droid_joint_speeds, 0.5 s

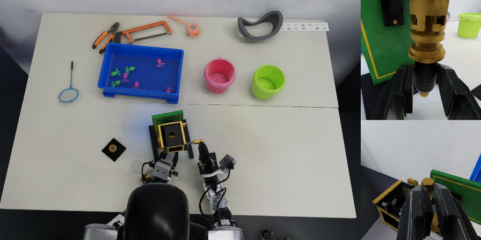R joints -8 -9 9 20 90 6 58, 291 -103 145, 81 29 51, 52 7 -85, 13. L joints -12 9 -43 18 -4 -23 25, 289 -11 77, 94 -34 -1, -34 -94 -1, 25. Camera 24 -32 1079, 35 0 -94, 2 -100 1

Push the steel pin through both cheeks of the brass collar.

[0.00, 0.00, 0.00, 0.00, 0.00, 0.00, 0.00, 1.00, 0.03, 0.03, 0.00, -0.12, 0.00, 0.09, 0.00, 1.00]
